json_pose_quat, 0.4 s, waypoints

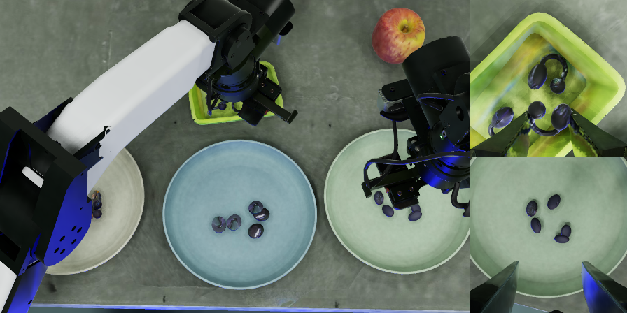R 264 -211 109, -1 0 -100, 32 -95 0, 45. L 404 -1 32, 13 -11 -99, -58 -81 2, 26. Camera 26 6 866, 34 0 -94, 3 -100 1
{"right": {"position": [0.264, -0.211, 0.109], "rotation": [0.001, 0.986, 0.164, -0.004], "gripper": 0.045}, "left": {"position": [0.404, -0.001, 0.032], "rotation": [0.035, 0.948, -0.305, 0.078], "gripper": 0.026}}

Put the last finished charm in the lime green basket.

{"right": {"gripper": 0.044}, "left": {"position": [0.411, 0.003, 0.027], "rotation": [0.030, 0.949, -0.300, 0.088], "gripper": 0.041}}
